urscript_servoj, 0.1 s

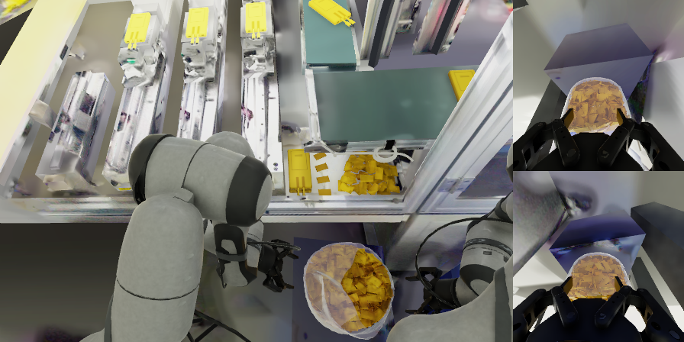R joints -33 44 -5 -146 83 143 -21, 226 -332 474, 16 56 -81, -97 24 -2, 88. L joints -20 48 1 -134 -100 134 4, 303 -8 473, -14 -69 -71, 97 -22 2, 88. Camera 10 18 1558, 53 7 -85, -1 -100 -9
servoj([-0.5769, 0.7716, -0.0870, -2.5441, 1.4534, 2.5012, -0.3705]) # right
rq_move(0) # right
servoj([-0.3504, 0.8455, 0.0104, -2.3400, -1.7533, 2.3409, 0.0714]) # left
rq_move(0) # left

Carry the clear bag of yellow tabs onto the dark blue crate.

halt
